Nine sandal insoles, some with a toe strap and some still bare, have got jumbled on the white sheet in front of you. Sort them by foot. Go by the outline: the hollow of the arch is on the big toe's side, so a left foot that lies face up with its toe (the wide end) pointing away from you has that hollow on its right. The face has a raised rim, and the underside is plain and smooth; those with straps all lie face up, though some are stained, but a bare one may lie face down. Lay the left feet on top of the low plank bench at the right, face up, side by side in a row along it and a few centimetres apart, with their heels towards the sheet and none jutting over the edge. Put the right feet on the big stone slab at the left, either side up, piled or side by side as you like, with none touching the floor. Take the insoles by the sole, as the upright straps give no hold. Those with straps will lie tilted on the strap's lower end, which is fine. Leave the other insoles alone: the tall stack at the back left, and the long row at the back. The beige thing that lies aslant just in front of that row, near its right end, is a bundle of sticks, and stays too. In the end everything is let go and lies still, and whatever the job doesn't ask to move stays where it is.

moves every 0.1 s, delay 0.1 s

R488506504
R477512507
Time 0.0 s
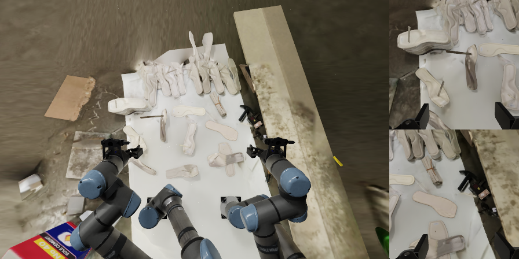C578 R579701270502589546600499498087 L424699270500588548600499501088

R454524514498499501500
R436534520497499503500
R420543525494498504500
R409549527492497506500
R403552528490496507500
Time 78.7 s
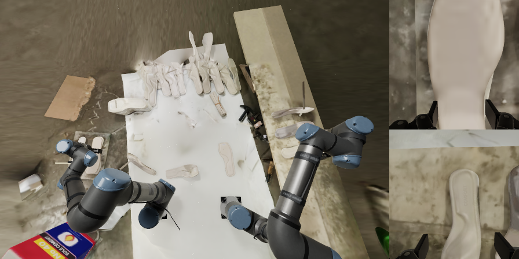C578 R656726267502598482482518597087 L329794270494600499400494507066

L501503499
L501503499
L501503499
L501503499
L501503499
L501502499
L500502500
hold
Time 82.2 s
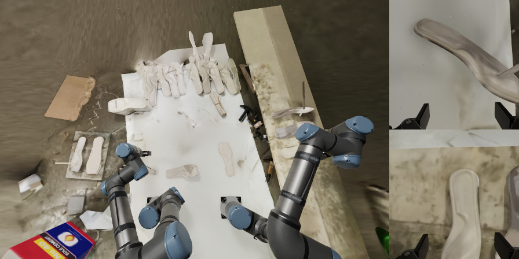C578 R656726267502598482482518597087 L421780263497600499400497496087

L623506491500496499500
L623506491500495499500
L623506491500495499500
L623506491500495499500
L622506492500495499500
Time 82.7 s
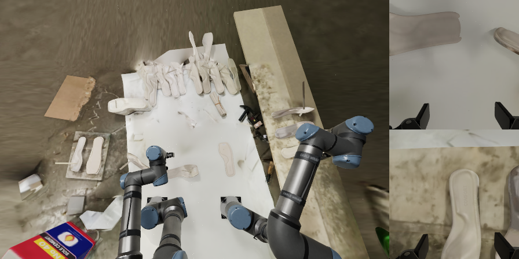C578 R656726267502598482482518597087 L457781260498600499400498491087

L622505493500495499500
L622505492500496499500
L623505492500496499500
L623505492500496499500
L623505492500495499500
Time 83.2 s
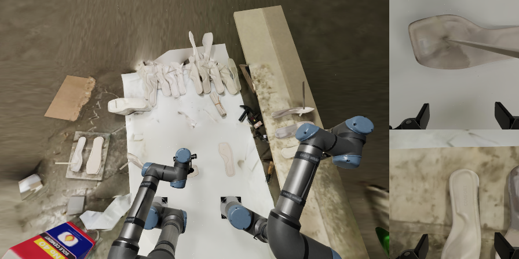C578 R656726267502598482482518597087 L497782257499600499401499486087

L623505493500495499500
L623505493500495499500
L623506493500496499500
L623506492501496499500
L613506493501497499500
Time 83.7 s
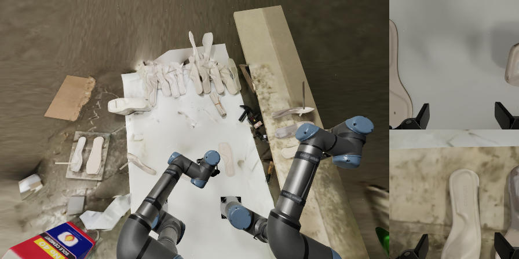C578 R656726267502598482482518597087 L533783254500600500402500482087

L603506493
L584505493
L568505494
L551504495
L539503497
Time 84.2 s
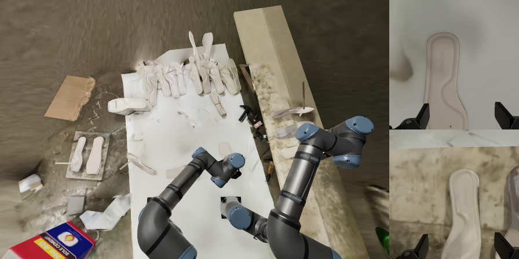C578 R656726267502598482482518597087 L557784252500600500402500480087

L525503498
L515502498
L508502499
L504502499
L502502499
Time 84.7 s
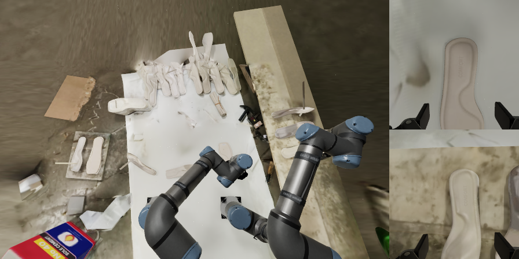C578 R656726267502598482482518597087 L563784251500600500402500480087

L501502499
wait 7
L499512500
L500523500
L500537500
L500547500
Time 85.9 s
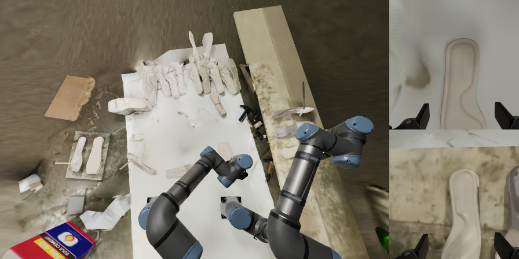C578 R656726267502598482482518597087 L563788251500600500402500480087

L500546500
L499543500
L499535500
L499529500
L499519500
